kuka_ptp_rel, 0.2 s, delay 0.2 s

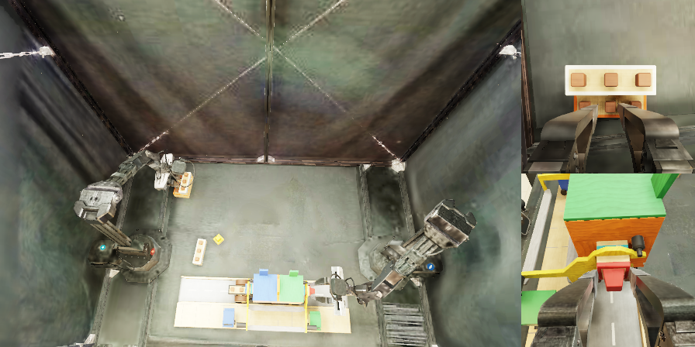R joints 47 -18 66 -101 41 132, -122 -167 114, 1 87 -49, 100 -1 0, 31. L joints 87 4 35 -28 55 108, 305 377 50, -4 -38 -93, -100 9 1, 23. Camera -224 7 1240, 44 1 -90, 3 -100 0

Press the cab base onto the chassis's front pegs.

R: PTP_REL {A1 0.03, A2 0.13, A3 0.09, A4 0.24, A5 0.17, A6 0.09}
R: GRIP(0.0)
L: PTP_REL {A1 -0.02, A2 0.01, A3 0.10, A4 -0.04, A5 -0.10, A6 0.05}
L: GRIP(22.3)
